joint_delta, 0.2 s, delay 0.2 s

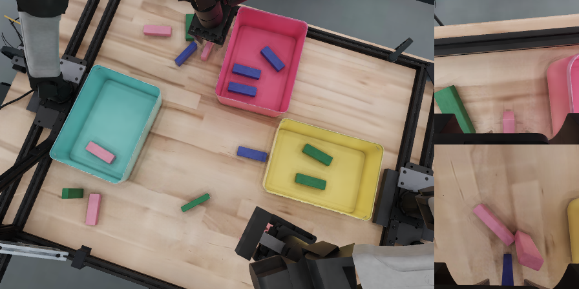R joints 33 105 74 -53 6 42, -185 -195 62, 3 15 -99, 99 -17 0, 45. L joints 37 120 85 -44 -12 -47, 249 139 18, 28 -3 -96, -8 -100 1, 44. Camera -119 1 710, 16 5 -99, 31 -95 0

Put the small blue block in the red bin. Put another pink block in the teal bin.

R498498499501496498462 L500500500500499500464
